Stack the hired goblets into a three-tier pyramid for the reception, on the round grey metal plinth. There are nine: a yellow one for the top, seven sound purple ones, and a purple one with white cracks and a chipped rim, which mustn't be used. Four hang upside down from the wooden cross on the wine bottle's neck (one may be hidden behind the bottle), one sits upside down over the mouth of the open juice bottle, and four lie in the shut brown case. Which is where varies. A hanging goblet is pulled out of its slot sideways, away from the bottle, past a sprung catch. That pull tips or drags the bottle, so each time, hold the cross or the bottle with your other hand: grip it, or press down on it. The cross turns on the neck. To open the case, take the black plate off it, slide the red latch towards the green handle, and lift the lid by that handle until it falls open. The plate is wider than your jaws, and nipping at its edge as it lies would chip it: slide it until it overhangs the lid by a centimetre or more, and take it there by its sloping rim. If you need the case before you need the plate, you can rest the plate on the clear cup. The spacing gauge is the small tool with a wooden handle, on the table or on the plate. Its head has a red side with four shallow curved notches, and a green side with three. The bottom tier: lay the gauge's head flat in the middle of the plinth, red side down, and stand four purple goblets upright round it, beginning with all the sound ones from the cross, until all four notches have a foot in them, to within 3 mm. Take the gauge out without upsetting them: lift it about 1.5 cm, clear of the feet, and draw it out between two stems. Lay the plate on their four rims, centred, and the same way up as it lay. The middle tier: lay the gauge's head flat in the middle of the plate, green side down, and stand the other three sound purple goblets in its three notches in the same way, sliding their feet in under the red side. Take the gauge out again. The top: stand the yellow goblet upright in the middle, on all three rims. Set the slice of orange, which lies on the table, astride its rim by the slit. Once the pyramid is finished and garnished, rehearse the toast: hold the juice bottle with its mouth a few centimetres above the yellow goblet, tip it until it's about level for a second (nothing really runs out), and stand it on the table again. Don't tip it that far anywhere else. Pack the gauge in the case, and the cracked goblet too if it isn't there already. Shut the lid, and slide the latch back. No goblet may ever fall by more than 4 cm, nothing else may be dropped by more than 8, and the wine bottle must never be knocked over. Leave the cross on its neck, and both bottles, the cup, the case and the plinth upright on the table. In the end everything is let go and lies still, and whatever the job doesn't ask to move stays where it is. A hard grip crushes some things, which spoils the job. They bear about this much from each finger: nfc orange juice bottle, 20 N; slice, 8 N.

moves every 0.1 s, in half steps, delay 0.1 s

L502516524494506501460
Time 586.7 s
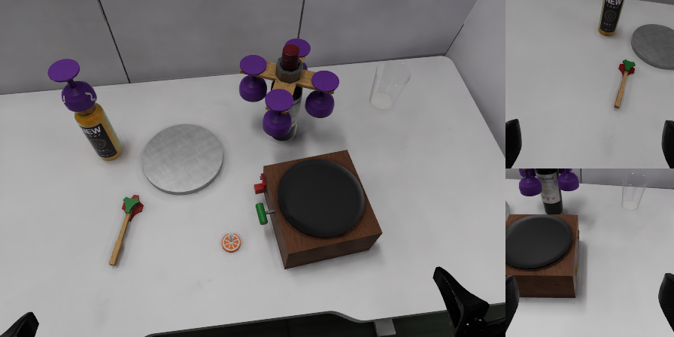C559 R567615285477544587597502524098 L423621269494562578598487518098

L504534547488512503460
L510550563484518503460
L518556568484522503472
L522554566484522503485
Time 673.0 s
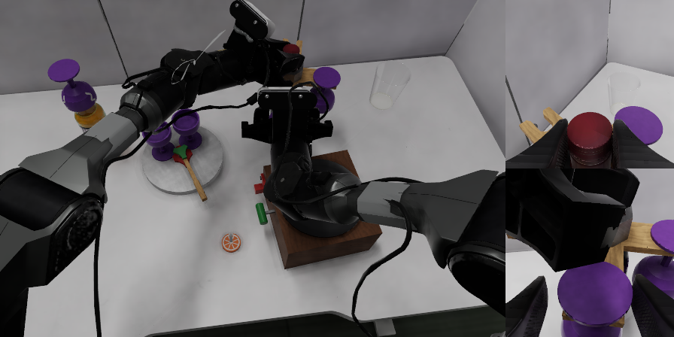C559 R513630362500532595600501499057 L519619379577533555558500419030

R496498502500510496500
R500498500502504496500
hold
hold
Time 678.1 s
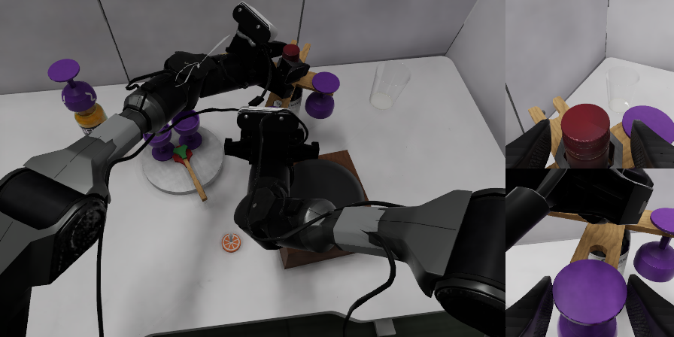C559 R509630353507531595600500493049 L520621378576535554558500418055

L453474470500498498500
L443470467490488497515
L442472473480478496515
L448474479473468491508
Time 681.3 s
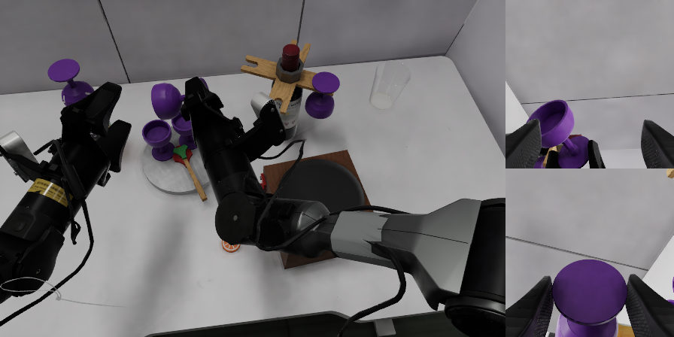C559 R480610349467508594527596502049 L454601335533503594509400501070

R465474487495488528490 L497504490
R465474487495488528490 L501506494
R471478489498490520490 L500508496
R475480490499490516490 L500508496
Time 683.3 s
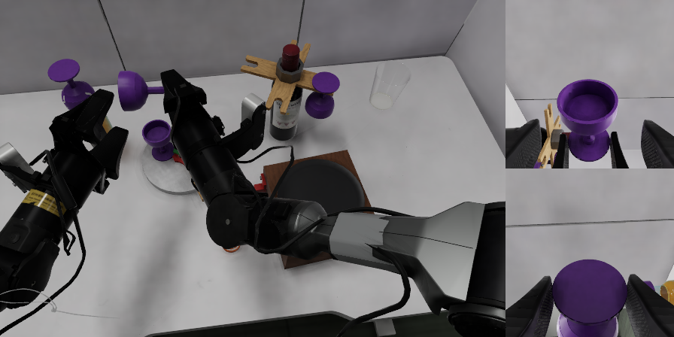C559 R471603346456501590496600497049 L453601333533502595504400500070

hold
L503500516502502500500
L507502531
L507498529
L509490529
L507488529502504498500
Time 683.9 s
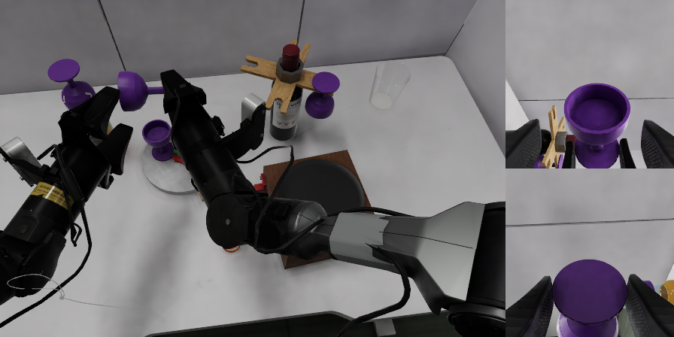C559 R471603346456501590496600497049 L454603337533503594505400501070

L507488529
L506490521
L506492519
L504492518502502496500
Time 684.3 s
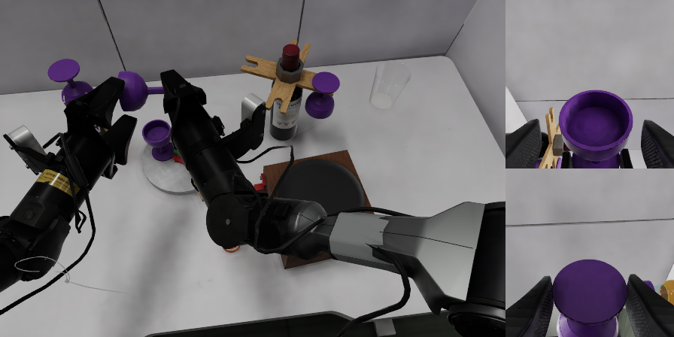C559 R471603346456501590496600497049 L455603341534503594505400501070

L504492520
L504490520
L506488521
L505488514
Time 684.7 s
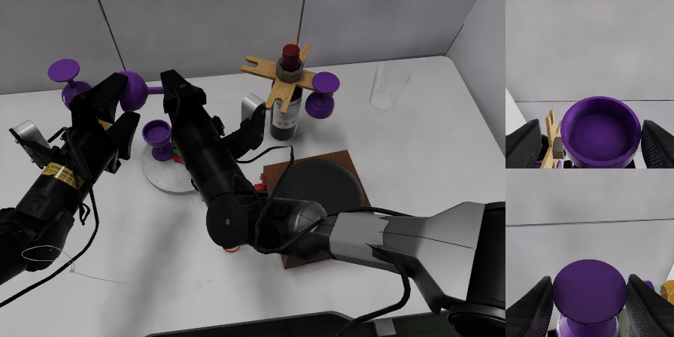C559 R471603346456501590496600497049 L456604343535503594504400501070

L503488508
L502488504
L502488502
L502488502
L502490502
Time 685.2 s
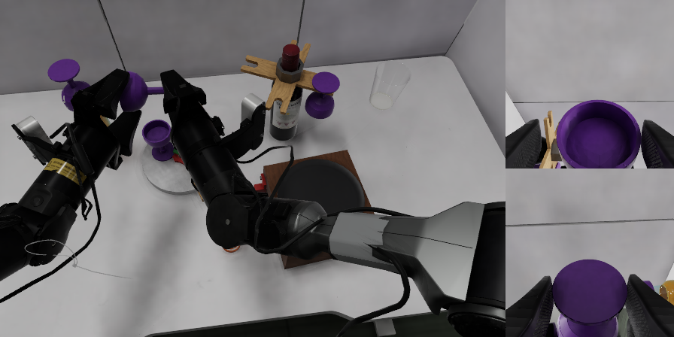C559 R471603346456501590496600497049 L456604345535502594504400501070

L500492502502502500475
L500496500502502500475
L500498500502502500486
L500500500500500500490
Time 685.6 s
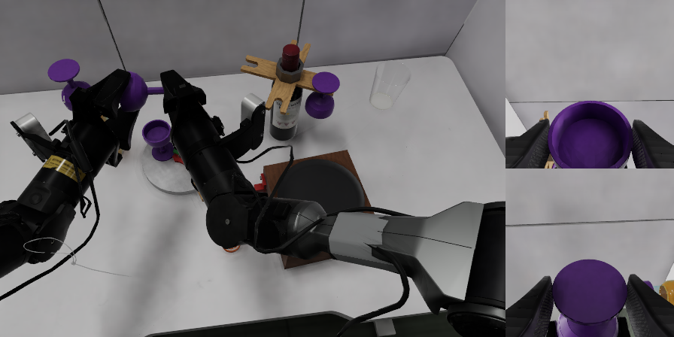C559 R471603346456501590496600497049 L456602345536501593504400500056

L500500498500500500490
L500500500500500500490
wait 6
R500500500500500500514
R500500500500500500514
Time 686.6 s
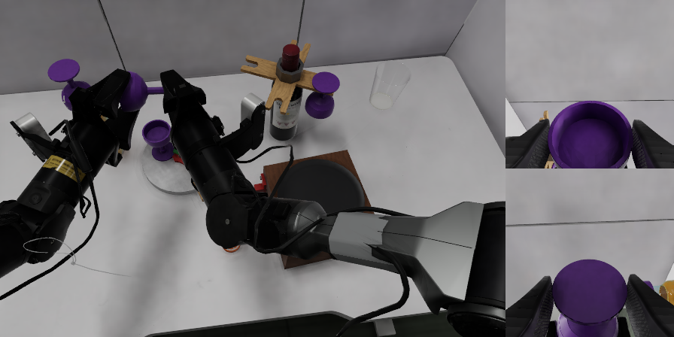C559 R471603346456501590497600497049 L456602345536501593504400500056

R500500500500500500510
hold
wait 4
R512502479
R522502458498500500500
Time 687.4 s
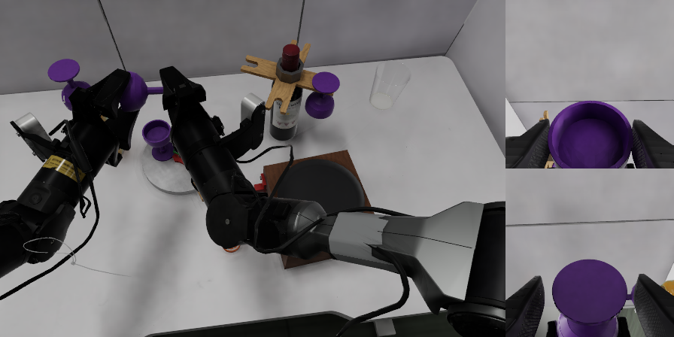C559 R471603346456501590497600497062 L456602345536501593504400500056

R529502446
R531498447
R547496488509502493500 L505514509503500514490
R560496526520500482500 L513526515503498530490
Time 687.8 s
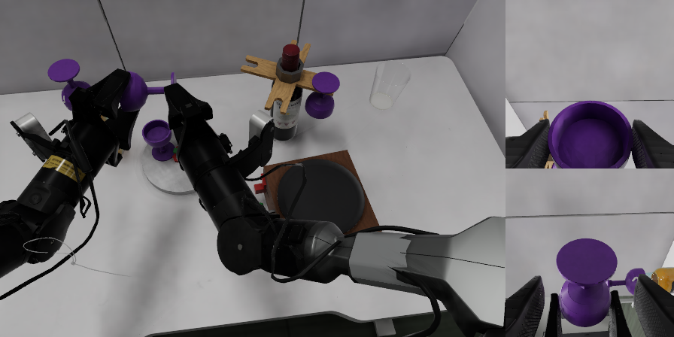C559 R474603337454502589498600497062 L456603345536501593504400500056

R572496551527498470500 L516534522504498543490
R577494557531496465500 L518534524506498545490
R553494537522496474500 L510524517503498532490
R551500533520494474500 L511528515501500532490
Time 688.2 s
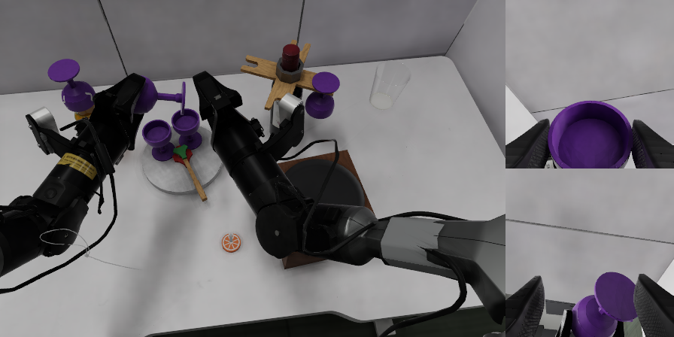C559 R485602345453497588512599510062 L459608348535506593525403497056

R557506533521492468500 L514532517501500536490
R571510537524492462500 L518540520502502544490
R577512535526490458500 L520544520502502546490
R578514529524488458500 L520546518502502546490
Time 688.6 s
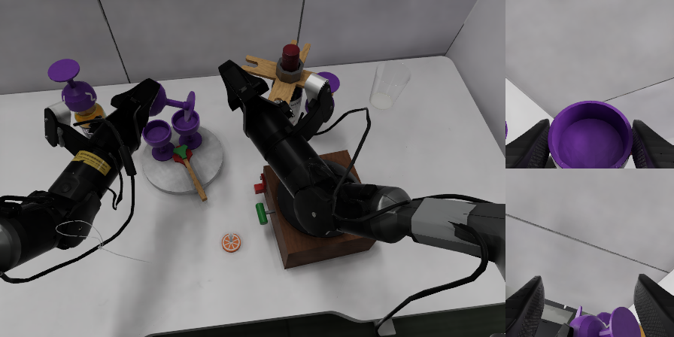C559 R495603351449494586529593523062 L461613351535511593544410495056

R576518525524488458500 L522546518502504546490
R575520519522488458500 L523546516502504546490
R573522515522486458500 L521546516502506546490
R571522511522484458500 L523548512502506546490
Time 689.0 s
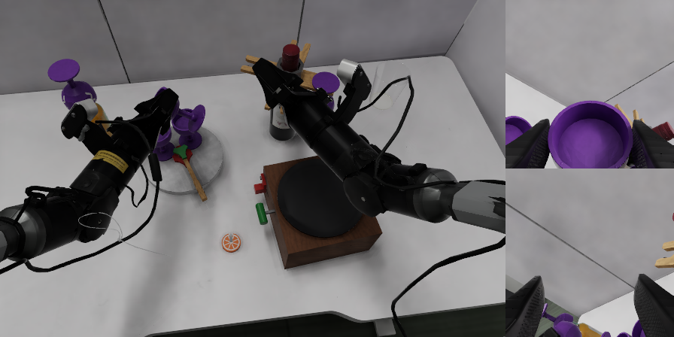C559 R508605356442496581547580538062 L465620353534519592565425492056

R570524508520484458500 L523548512502508546490
R564526506520482458500 L523548510500508548490
R560524505520482460500 L523550510500508546490
R556526505520480460500 L523550508500510546490
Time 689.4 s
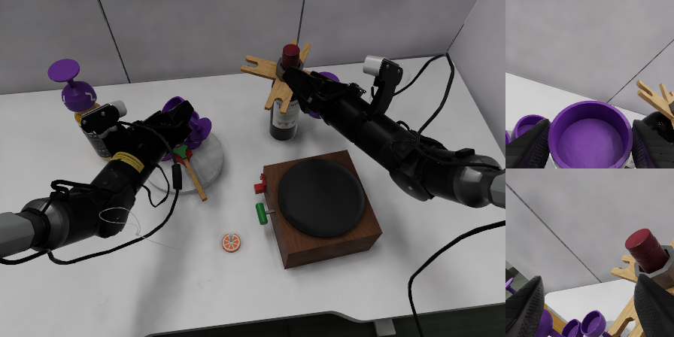C559 R519610358435503576561562550062 L468628355532526591582444487056

R554526507522480460500 L524550506500512546490
R549526511522478462500 L524550504500512546490
R547530514520478462500 L526550502500512544490
R545532516520476462500 L526552500500514544490
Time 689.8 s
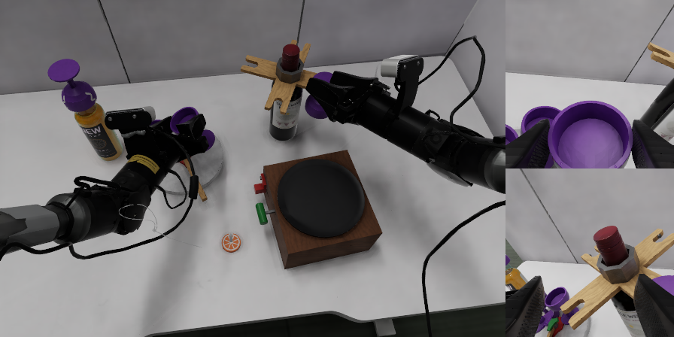C559 R528614359429511569566543561062 L471635356531532589591464481056

R543534518522474462500 L526552500500514544490
R539534516521476466500 L522548500500514540490
R533532513519478472500 L520542498499512534490
R525526512514480477500 L516534497499510528490
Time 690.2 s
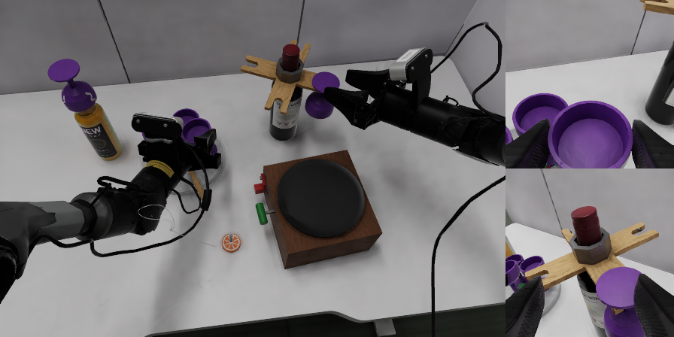C559 R536620362423521560563519575062 L476645356530540587595489472056

R515516509509486487500 L512522497498506518490
R513514507509490491500 L506518499499504510490
R511512507507492493500 L502516500
R513512507507492493500 L500516500
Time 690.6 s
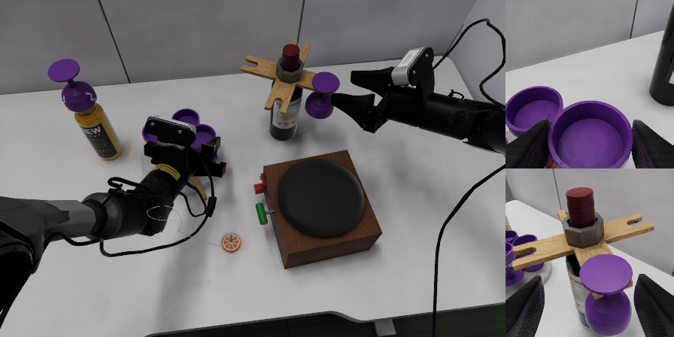C559 R538623363420525555559510580062 L477648356529542586595499468056

R513512507507490493500 L500512502
R511512507507490493500 L498510502
R511512509509492493500 L498510502
R509508507507494495500 L498506502
